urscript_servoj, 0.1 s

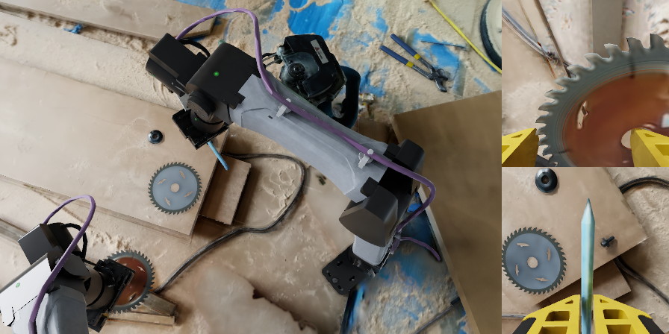R joints 17 110 111 -74 -3 18, 399 -76 192, 25 14 -96, 2 -99 -14, 4. L joints 3 94 69 -70 -10 -26, 260 252 106, -10 18 -98, 46 -87 -21, 57. Camera 149 -9 770, 22 -16 -96, -61 -79 -1
servoj([0.2972, 1.9188, 1.9290, -1.2962, -0.0606, 0.3066]) # right
rq_move(243) # right
servoj([0.0452, 1.6399, 1.1983, -1.2230, -0.1822, -0.4471]) # left
rq_move(99) # left

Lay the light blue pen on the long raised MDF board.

servoj([0.3114, 2.0582, 2.0112, -1.2519, -0.0083, 0.3219]) # right
rq_move(255) # right
rq_move(114) # left
